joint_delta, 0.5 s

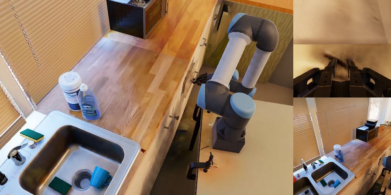R joints -289 -29 123 -174 -33 79, 184 -510 68, 83 -19 -53, 23 97 0, 21. Camera 303 741 1268, 13 -64 -75, -98 -19 0

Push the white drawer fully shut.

R542517483437506574500
